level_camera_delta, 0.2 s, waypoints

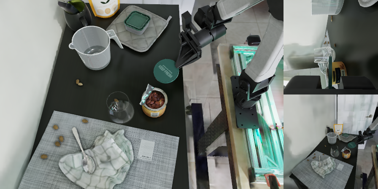R 124 611 426, -86 27 -43, 21 96 18, 5. Camera 703, 0 89 46, 100 0 0

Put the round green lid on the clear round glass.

R459450473490490508496
